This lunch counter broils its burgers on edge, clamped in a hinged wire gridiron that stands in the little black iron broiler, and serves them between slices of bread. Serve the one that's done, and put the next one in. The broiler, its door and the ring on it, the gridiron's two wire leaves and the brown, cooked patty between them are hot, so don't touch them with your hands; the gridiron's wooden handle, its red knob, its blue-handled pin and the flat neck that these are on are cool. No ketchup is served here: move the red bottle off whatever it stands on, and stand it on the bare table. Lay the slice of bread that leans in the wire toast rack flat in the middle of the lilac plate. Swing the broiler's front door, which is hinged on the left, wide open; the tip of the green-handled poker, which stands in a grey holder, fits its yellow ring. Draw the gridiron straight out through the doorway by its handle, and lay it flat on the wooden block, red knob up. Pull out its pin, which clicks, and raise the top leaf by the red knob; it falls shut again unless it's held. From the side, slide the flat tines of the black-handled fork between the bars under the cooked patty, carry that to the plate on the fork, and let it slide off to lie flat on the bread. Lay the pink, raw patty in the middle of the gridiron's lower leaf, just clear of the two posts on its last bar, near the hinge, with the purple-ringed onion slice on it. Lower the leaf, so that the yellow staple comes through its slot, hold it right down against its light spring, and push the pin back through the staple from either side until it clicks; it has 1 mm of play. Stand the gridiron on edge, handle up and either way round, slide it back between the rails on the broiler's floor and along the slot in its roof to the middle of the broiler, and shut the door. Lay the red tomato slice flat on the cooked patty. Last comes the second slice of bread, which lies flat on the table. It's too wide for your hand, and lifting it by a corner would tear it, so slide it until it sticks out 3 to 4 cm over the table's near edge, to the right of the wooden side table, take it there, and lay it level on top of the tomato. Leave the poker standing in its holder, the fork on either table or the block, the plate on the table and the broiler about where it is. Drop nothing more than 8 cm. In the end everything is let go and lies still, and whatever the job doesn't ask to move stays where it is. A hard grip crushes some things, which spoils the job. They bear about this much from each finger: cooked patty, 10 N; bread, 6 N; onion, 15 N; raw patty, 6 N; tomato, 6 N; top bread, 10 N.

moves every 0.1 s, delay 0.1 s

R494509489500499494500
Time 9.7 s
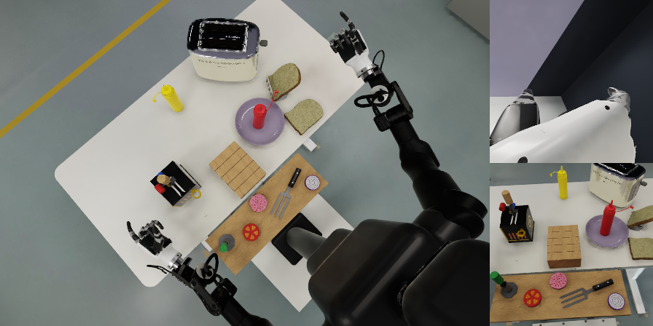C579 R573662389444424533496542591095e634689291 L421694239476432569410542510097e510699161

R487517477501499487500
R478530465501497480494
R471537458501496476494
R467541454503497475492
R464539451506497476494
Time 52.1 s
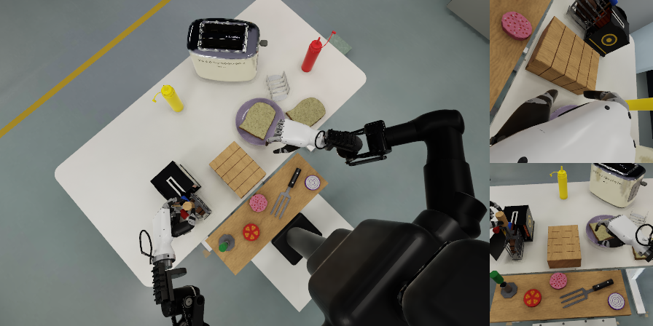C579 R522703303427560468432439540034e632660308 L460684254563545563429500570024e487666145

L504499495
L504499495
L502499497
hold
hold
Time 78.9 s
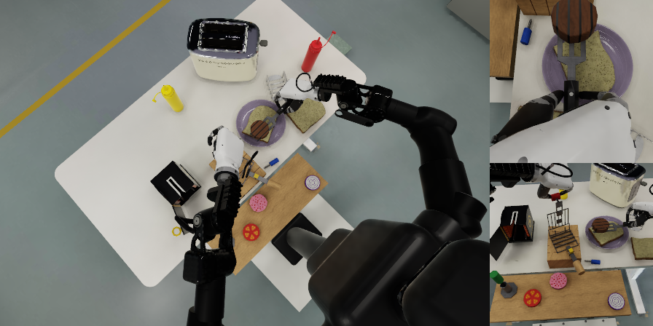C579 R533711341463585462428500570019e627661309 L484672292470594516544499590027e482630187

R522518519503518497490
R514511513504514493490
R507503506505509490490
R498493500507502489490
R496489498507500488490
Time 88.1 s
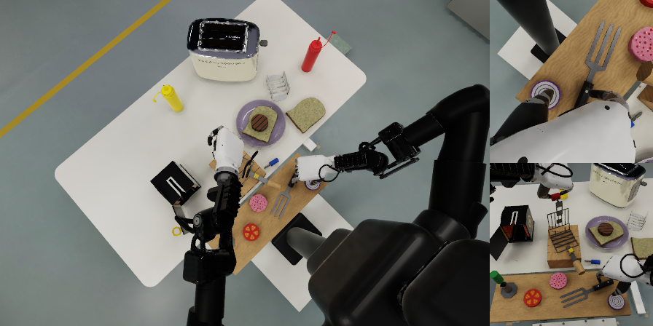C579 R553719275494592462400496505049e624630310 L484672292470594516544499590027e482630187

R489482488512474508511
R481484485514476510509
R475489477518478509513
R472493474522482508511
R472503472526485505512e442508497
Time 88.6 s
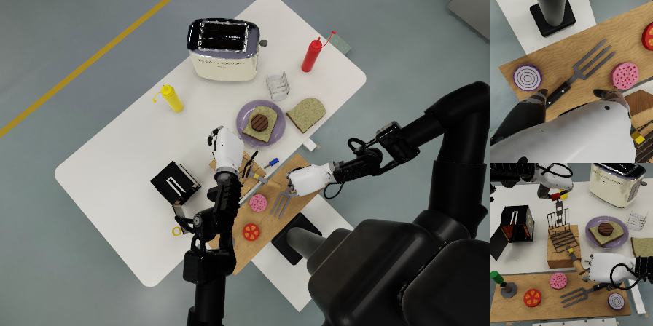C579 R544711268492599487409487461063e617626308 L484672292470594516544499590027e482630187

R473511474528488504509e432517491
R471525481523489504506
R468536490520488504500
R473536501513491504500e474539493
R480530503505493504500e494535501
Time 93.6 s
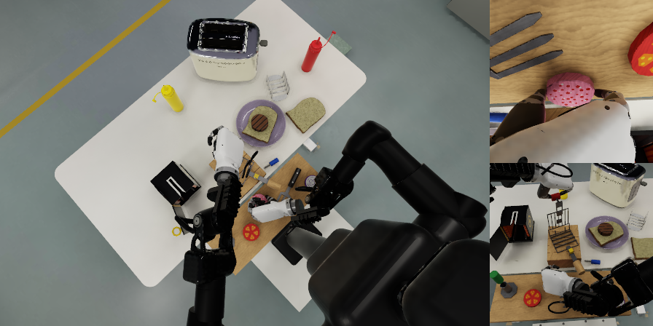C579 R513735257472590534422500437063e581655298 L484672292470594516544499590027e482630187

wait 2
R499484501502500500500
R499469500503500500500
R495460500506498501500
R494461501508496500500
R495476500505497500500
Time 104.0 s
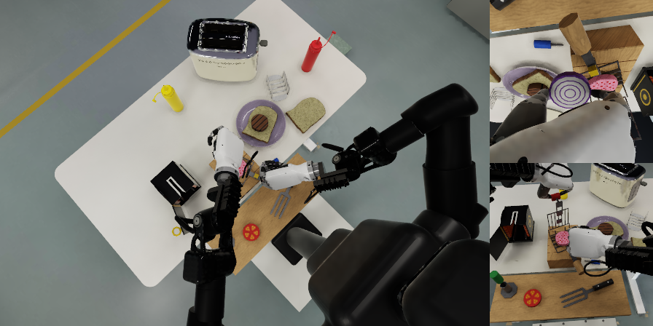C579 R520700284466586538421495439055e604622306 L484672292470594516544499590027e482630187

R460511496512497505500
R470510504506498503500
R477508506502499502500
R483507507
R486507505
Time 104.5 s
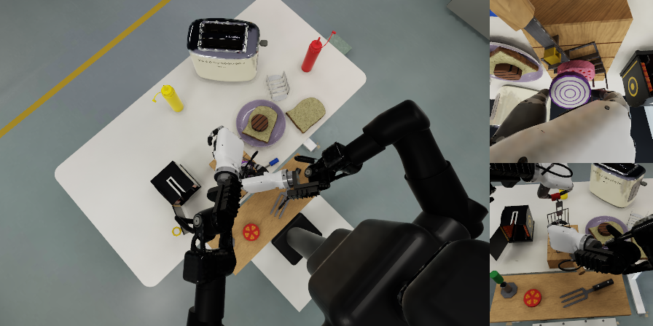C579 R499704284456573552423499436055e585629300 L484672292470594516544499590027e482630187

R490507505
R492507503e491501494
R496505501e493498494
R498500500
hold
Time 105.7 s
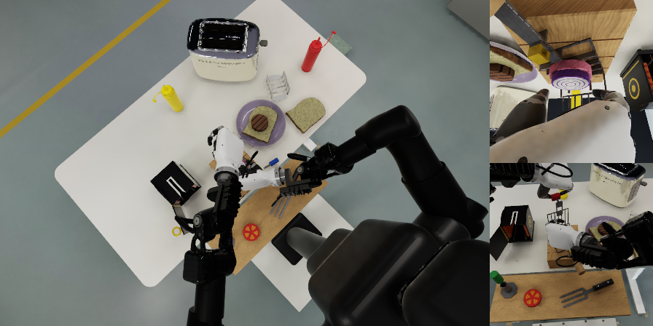C579 R495706286456573552423499436059e582631298 L484672292470594516544499590027e482630187

hold
hold
R513497493
R525493488
R538487485498502499500
R547483484495503499500
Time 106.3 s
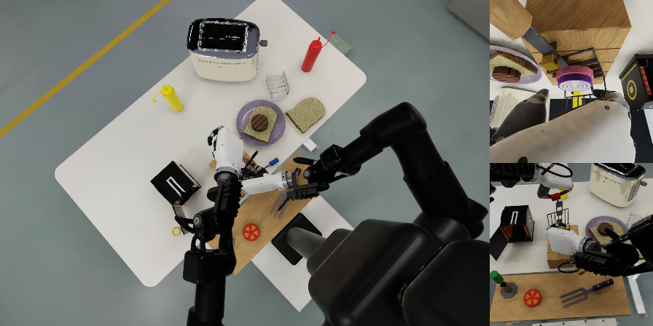C579 R500705283456573552423500436059e583629299 L484672292470594516544499590027e482630187

R537489499485507499496
R524498517476513499500e546509523
R519502526474518498492e546516521
R520506525474519496493
R517507522476519497490
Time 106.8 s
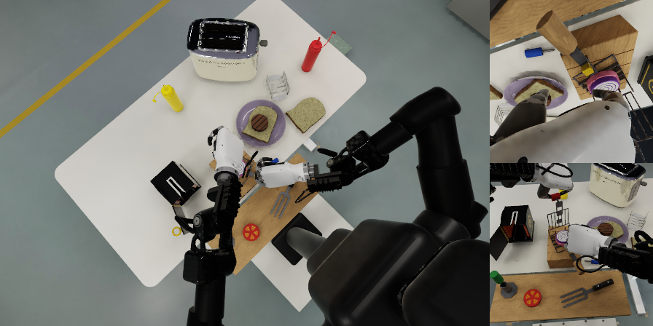C579 R517703286469590531412484456057e602629308 L484672292470594516544499590027e482630187

R516508521477521497493
R514509516477521497491
R511508514477520497493e520514505
R509508511477520497492e517515504
R509509510477520497495
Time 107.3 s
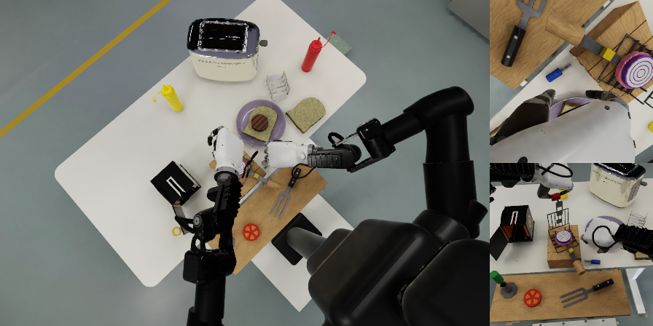C579 R524707293481598497402481499039e613634311 L484672292470594516544499590027e482630187

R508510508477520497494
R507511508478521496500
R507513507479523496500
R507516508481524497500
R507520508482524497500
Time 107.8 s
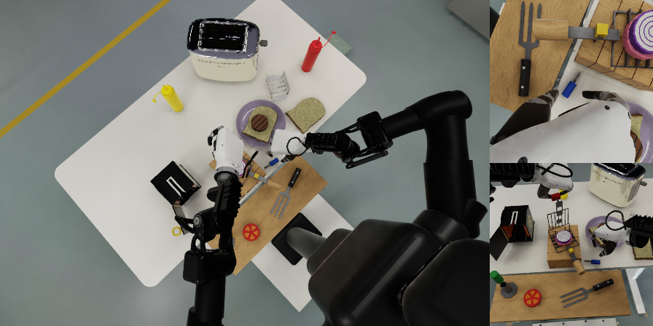C579 R528713297479591464410496543031e617640312 L484672292470594516544499590027e482630187

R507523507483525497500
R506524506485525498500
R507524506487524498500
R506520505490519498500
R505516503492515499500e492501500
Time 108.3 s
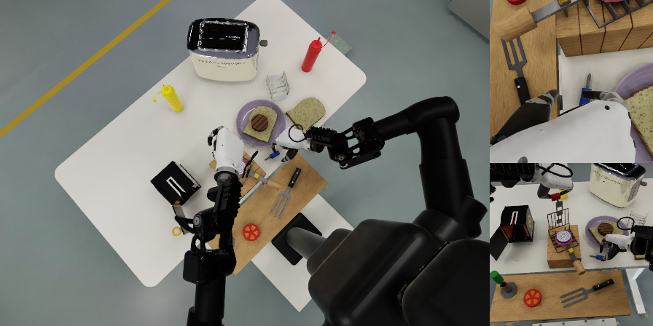C579 R531724300463580453437516576031e617647312 L484672292470594516544499590027e482630187

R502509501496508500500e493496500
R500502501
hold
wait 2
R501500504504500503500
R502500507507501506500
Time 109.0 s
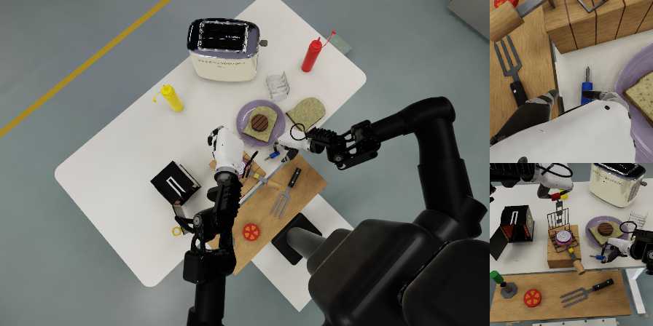C579 R532727301458578454445518582031e616648312 L484672292470594516544499590027e482630187

R506502507509503509500
R507502510512504512500e504504500
R507506508511503510500e501509499
R504508506510502508500
R499512500505501505500
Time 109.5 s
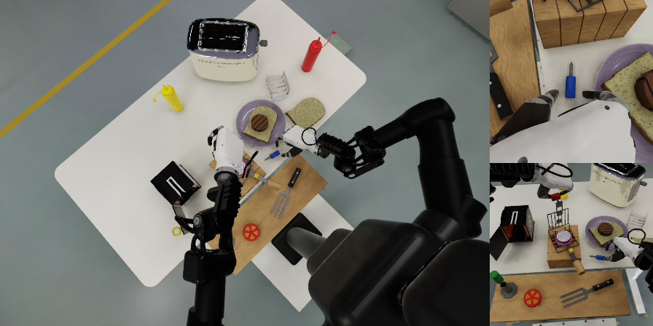C579 R533727307441576472448491585031e617651312 L484672292470594516544499590027e482630187

R496514497
R496512497
R497509498
R498505499
R498505499
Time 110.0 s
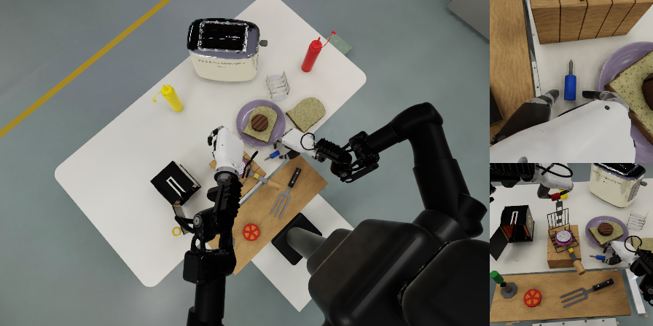C579 R531732306439575474448487585031e614655311 L484672292470594516544499590027e482630187

R498507499
R499508499
R499508499
R499505500
R500502500
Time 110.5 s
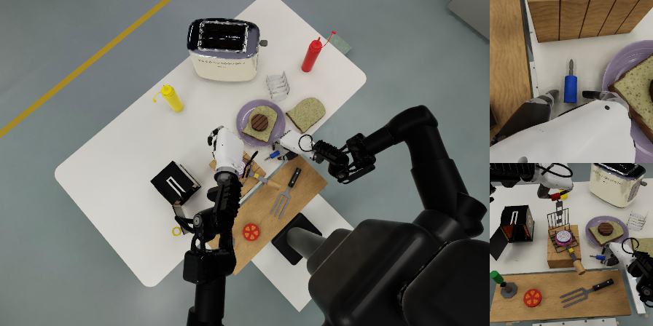C579 R530735305439575474448487585031e613659310 L484672292470594516544499590027e482630187

hold
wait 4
R501501500500501500493
R501502500500501500493
R501502500500500500477
R500501501500500500479
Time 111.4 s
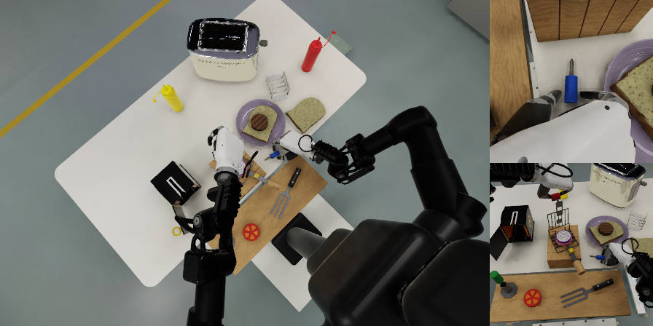C579 R530735305439575474449488585020e614659310 L484672292470594516544499590027e482630187

R500500500500500500489
R500500500500500500489
R500500500500500500489
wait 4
R500486500 L512501494498500497490
R500472500 L524503487497500494490
R494468503503493502490 L530507484496501492490
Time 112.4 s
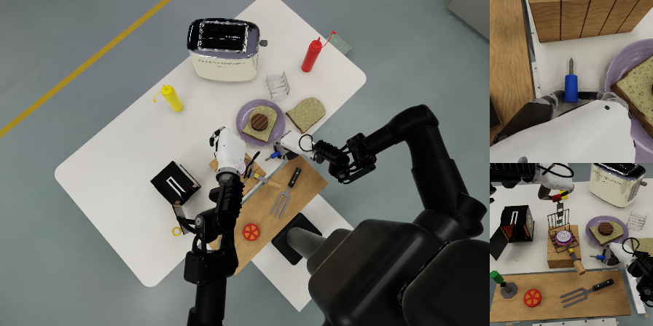C579 R531733305439575473449489585015e614657310 L487672291473595514544499590027e482630187

R490473504506486504490 L530511484495500491490
R491478504505483505490 L528515485495500491490
R492481506505484505490e523498500 L526518486495500491490
R493480504505485506490e522502499 L522521487496499491490
R495481500504485506490 L520522488496499492490
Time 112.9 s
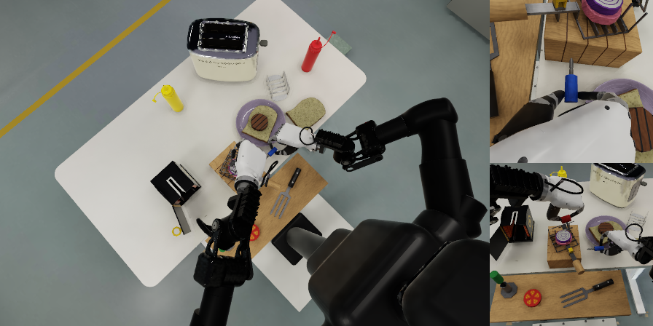C579 R526720305442573463429478567015e620650312 L503680283490599505545500589027e481633184

R495484498506486508490 L518525489496499491490
R494485498508488511490 L518526491496500491490
R494491497508491513490e510517497 L515527493496500491490
R494495498507493512490e510523496 L511525495497500492490
R497500498503496507490 L506516498498499495490
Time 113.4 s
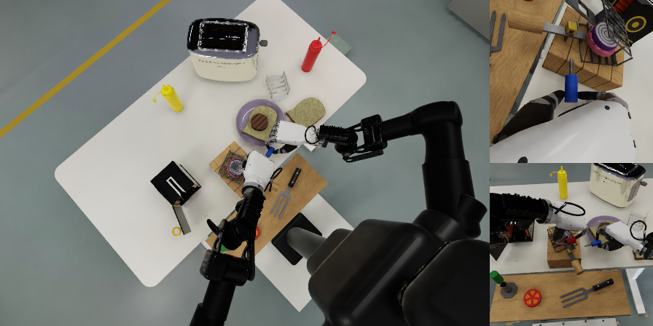C579 R523713303439568458422459547015e625652311 L512692279504600498544500590027e479639184

R495499497505497509490 L503511499499499497490
R492496496509497514490 L502510500499500497490
R492500493507497511490e502528492 L502511500499500497490
R494502493504499507490e505527491 L502510500499500497490
R496501495502500505490 L501507500
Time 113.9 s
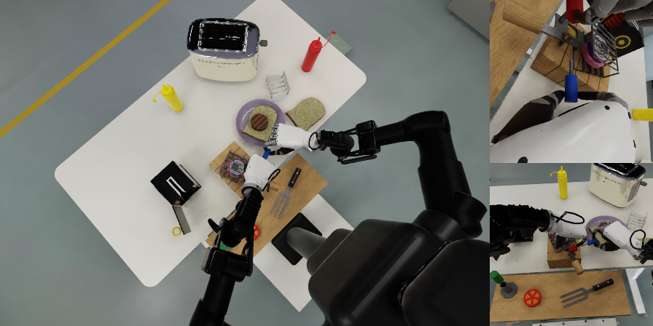C579 R519712302430560462429440535015e626662309 L514700277511599494544500590027e479643185

R497502495 L500505501500500498490
R496501494 L500504501
R496500493e505515493 L500504501500499498490
R496500492e507517491 L500504501
R497501492 L499505501500500499490
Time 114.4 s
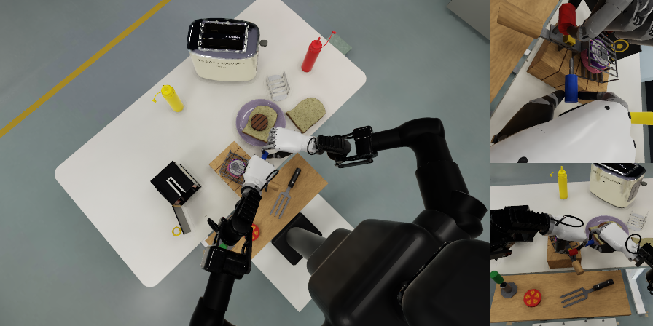C579 R517713299428558463431436534015e627669306 L515704277515599493544500590027e479646185

R498500495 L499502501
R499499498
L499499501
L499499501
R499498499 L499499501
R499498499
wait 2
R498499497
R497499494
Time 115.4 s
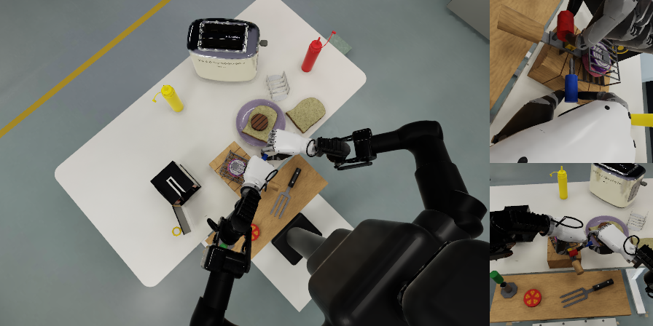C579 R517713297427558463431436534015e627672305 L515705277516598492544500590027e480646185

R497500493
R497501493e505515491
R497501493e507518489
R498502493
R497501492
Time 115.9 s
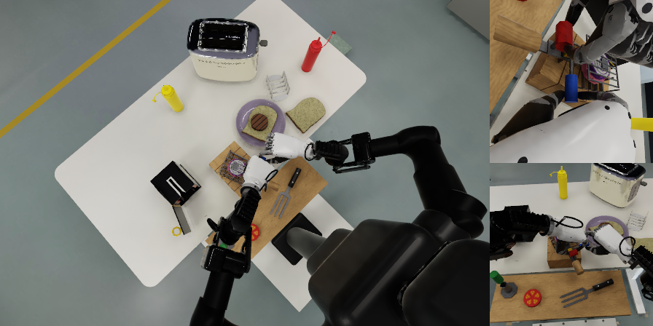C579 R515713294427558463431436534015e628676302 L515705277516598493544500590027e480646185

R498501496
R498500495e504512492
R497500493e504514490
R497500492
R497500492
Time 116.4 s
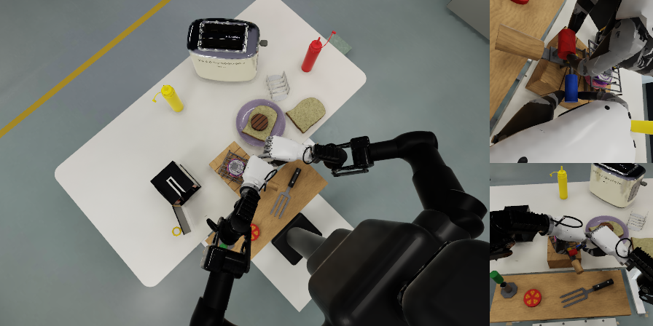C579 R514713291428558463431436534015e629680299 L514705277515599493544500590027e479646185

R497500493
R497500492e500510492
R497500493e501511492
R498500496
hold
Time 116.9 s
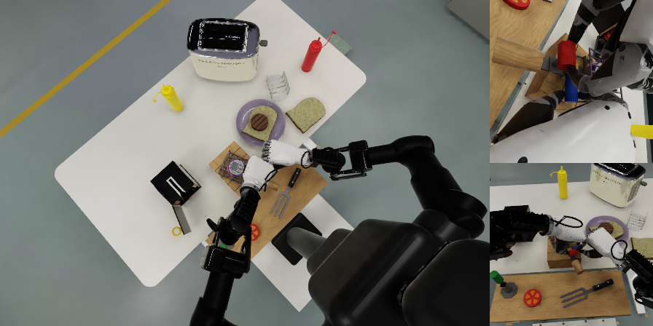C579 R512713288427558463431436534015e628683297 L514705277516599493544500590027e479646185

hold
hold
R500500500500500501516 L500500500500500500517
R500500500500500501516 L500500500500500500517
R500499500500500500511 L500500500500500500512
hold
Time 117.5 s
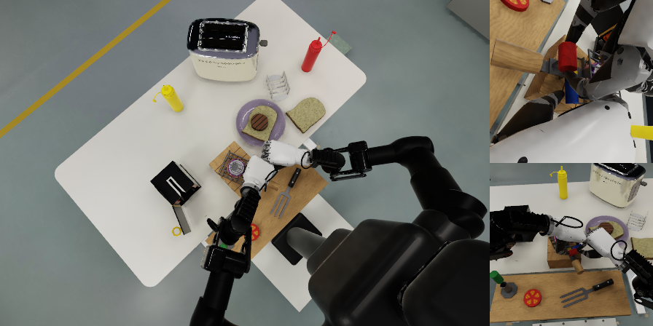C579 R512713288427557462432435534018e629684297 L515705277516598493544500590031e479646185

hold
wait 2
R510496511500500500506 L506489497501499503509
R519492521500500500506 L514478494503500506509
R535498521506494494513 L519486492509501516505
R548505514511487488512 L519502490513500525500
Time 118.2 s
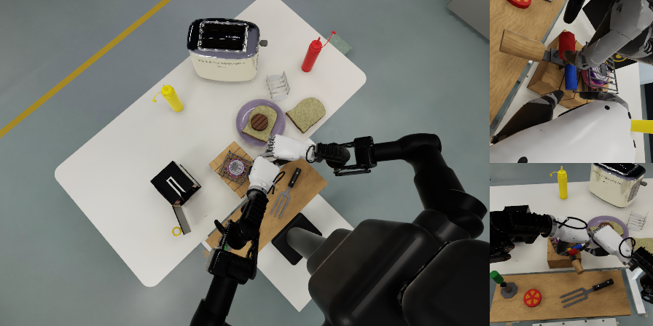C579 R518711293429559462430436532023e633679299 L518700276508600497543499590037e479645185

R552510510516484484517e534461508 L523511486513501527500
R551512504518482482514e527463505 L524513487512502527500
R546510499519482482518 L520512489509502521500
R541508498520482483514 L517510491507502515500e509529516
R538504493520482484519 L508507494503500508500e505522506
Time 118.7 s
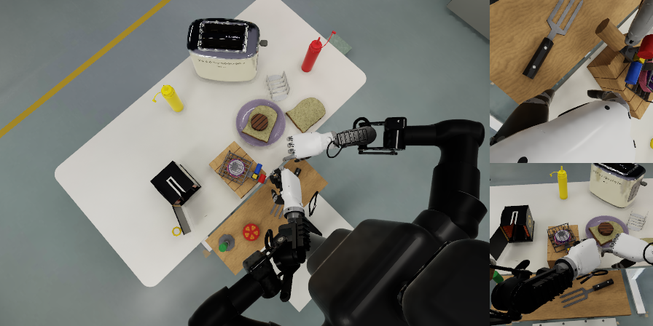C579 R542716295462586467411456490047e646661303 L527703272463591519544499590037e482650192

R536502490521482484515 L505505496
R532503489520482485511
R529504489518482486506
R522505491514485489500
R516506493510488491500
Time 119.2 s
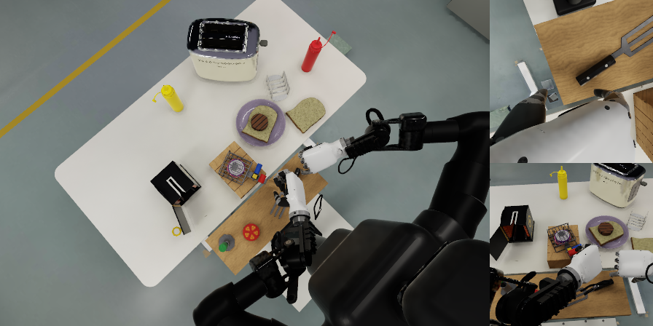C579 R559719290494600494413492451063e649649304 L528705271460589520544500590037e483655193

R508504496505494495500
R501500498e497494502 Le500505497
Re498495502 Le500505497
hold
hold
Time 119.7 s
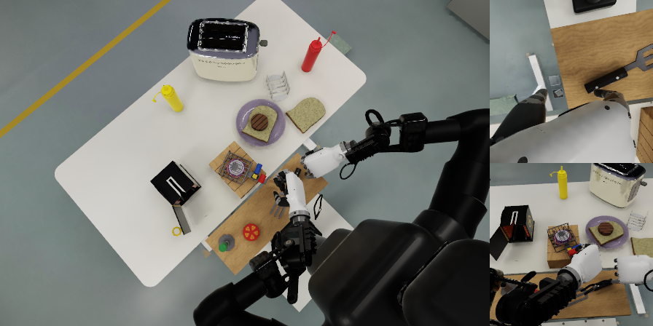C579 R562720289500600500417500445063e648647304 L528705271460589520544500590037e483656193

hold
hold
hold
hold
hold
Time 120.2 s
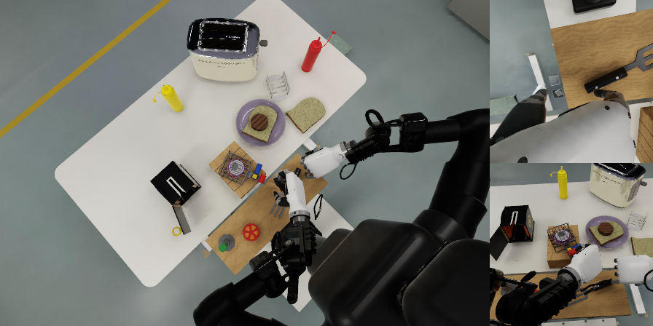C579 R562720289500600500417500444063e648647304 L528705271460589520544500590037e483656193

hold
L498507501
L496513502
L495517501499499500500
L495514501
L496511501
L498507501
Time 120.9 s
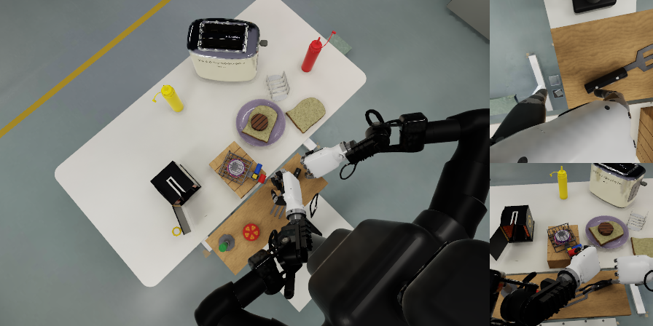C579 R562720289500600500417500444063e648647304 L527710272459589520543500590037e483658192

L499506500500499500500
L498507501
L497508501
L497508500
L499507500
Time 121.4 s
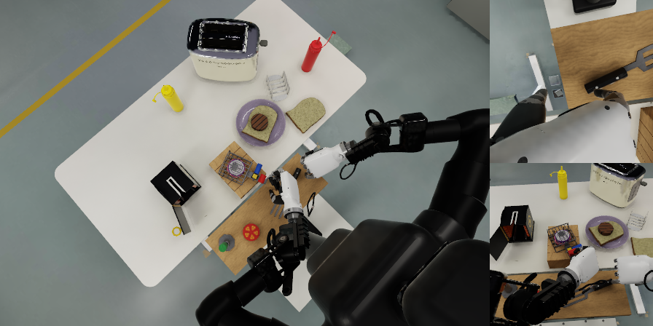C579 R562720289500600500417500444063e648647304 L525713273459589520542499591037e484659192

L499505500
L500502500
hold
hold
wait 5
L500501499500499500460
